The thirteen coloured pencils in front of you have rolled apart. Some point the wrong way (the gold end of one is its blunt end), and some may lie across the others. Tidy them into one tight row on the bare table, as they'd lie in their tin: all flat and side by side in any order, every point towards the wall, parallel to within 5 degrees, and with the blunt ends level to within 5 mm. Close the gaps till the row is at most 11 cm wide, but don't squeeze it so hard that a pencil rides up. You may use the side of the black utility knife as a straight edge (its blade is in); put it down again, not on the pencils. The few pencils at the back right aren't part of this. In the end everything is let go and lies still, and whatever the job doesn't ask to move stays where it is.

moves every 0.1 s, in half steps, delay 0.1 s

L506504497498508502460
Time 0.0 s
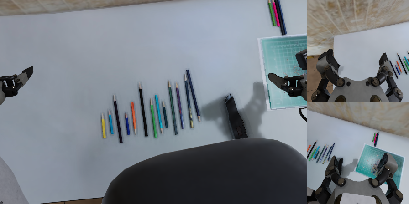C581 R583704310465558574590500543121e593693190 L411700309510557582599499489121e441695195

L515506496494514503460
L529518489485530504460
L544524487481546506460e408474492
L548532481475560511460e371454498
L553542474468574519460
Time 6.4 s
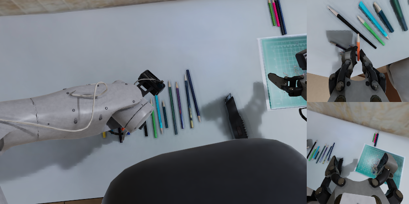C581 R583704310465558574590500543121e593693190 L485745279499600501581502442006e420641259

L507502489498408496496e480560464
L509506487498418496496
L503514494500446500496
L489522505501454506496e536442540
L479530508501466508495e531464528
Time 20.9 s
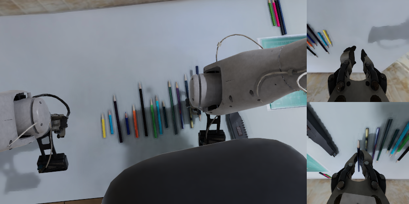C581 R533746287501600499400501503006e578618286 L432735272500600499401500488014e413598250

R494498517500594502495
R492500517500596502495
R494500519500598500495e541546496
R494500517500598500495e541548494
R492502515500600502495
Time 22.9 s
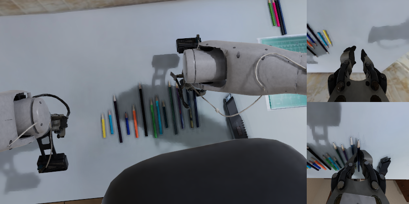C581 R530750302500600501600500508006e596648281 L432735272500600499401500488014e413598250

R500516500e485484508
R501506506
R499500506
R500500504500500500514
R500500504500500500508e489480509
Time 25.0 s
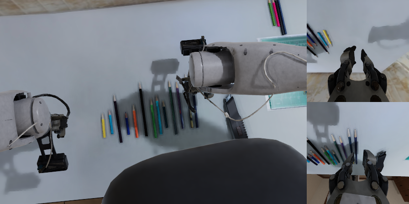C581 R535744297500600501599500512035e599637282 L432735272500600499401500488014e413598250

R582496429500488500516
R583498421498488500506
R585498419498490500500
R574492428498490502500
R566488435498492500500e548462463
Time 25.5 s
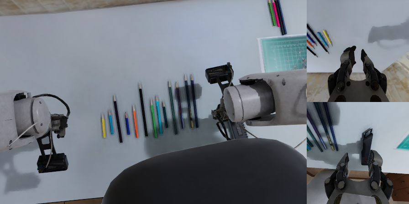C581 R554743279500600501597500523060e614630275 L432735272500600499401500488014e413598250

R545488457e527464477
R529490473500496500500
R513496489
R505498494
hold
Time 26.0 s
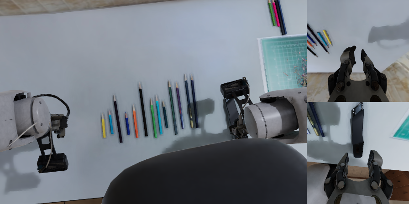C581 R563741271500600501596499527060e621625270 L432735272500600499401500488014e413598250

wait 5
R498518498
R498534498
R498538500
R498536500
R500526502e478504518
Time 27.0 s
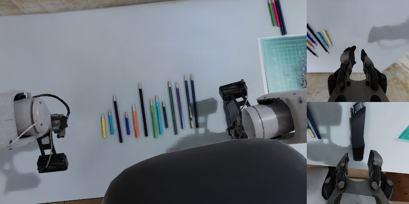C581 R563747271500600501596500527060e619628271 L432735272500600499401500488014e413598250

R500518500e478496518
R504510504500500498486
R502504504500500500486
R502502502500500500465
R502502502500500500472
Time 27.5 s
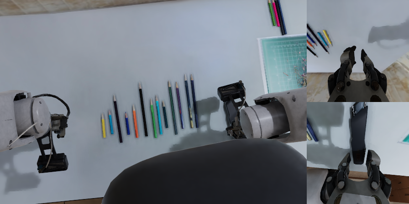C581 R562750271499600500596500527043e616628273 L432735272500600499401500488014e413598250

R500502502500500500483e485490510
R502502502500500498488e485490510
R502502502500500498488
R502502502500500500488
hold
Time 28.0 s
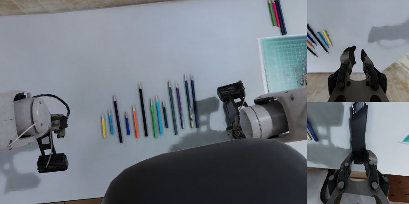C581 R562750270500600500596500527033e615627274 L432735272500600499401500488014e413598250

hold
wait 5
R502488502 L500500502
R502474502 L498500502
R489470509
R478476518502502500490
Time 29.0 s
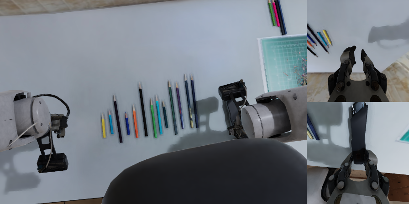C581 R563747271500600500596500527033e614625275 L432735272500600499401500488014e413598250

R451482539502504500490e457488527
R429488557e435490539
R418492571504502500490
R419498563
R439508546
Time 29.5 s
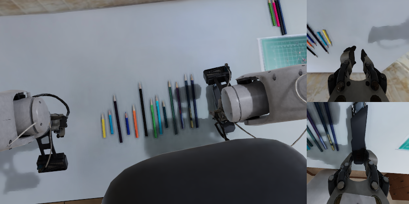C581 R550744282500600500597500523033e605624280 L432735272500600499401500488014e413598250

R460514530502502500490
R481520510e464502514
R490522503e469498511
R500518502
R498514502
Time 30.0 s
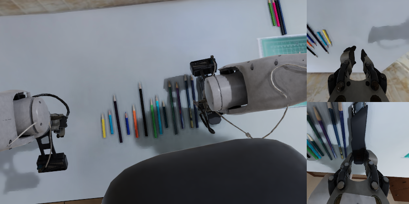C581 R543748287500600500598500521033e595626284 L432735272500600499401500488014e413598250

R484508496
R472504495e469498509
R456500493e458498512
R450498495
R442498494
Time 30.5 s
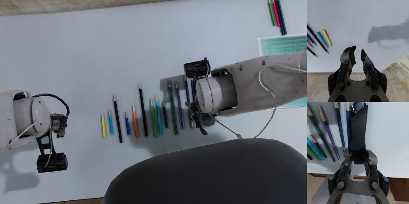C581 R538750286501600500598499521033e589627286 L432735272500600499401500488014e413598250

R437500491
R437500491
R437500489e441500506
R435498489e435494505
R438498493
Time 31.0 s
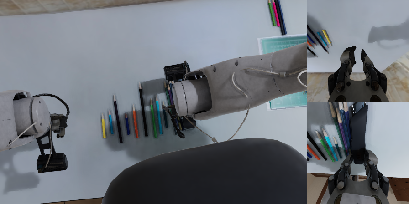C581 R523750283500600500598500521033e578629287 L432735272500600499401500488014e413598250

R440498493
R437500491
R435500489e436496495
R437498489e430490492
R441498491
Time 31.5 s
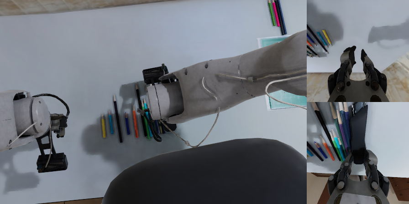C581 R509750281500600500598500521033e564630287 L432735272500600499401500488014e413598250

R440498493
R437500489
R435500485e437496483
R443500486e442492482
R453498493
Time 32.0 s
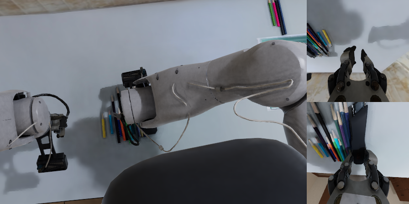C581 R495750279500600500598500521033e551631284 L432735272500600499401500488014e413598250

R468498496
R479500494
R498494496
R516490498e506476503
R514480500e504466502
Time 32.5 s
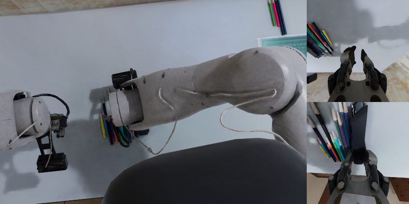C581 R490749279500600500598500522033e546630282 L432735272500600499401500488014e413598250

R510474505
R508476497500488500490
R517478490500478502490
R543486477500454500490
R568492469500434498490
